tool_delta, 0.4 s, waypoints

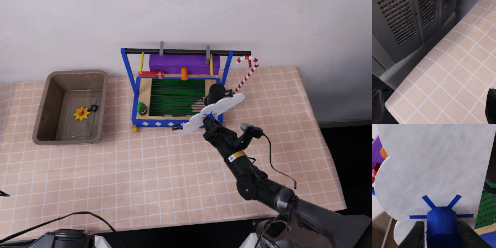R 86 646 316, -42 25 87, 69 71 13, 21. L -556 583 75, -52 73 43, 65 2 76, 80. Camera 856, 2 90 43, 100 -2 0

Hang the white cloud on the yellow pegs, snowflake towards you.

R499430543514515555479 L500500500500500500501
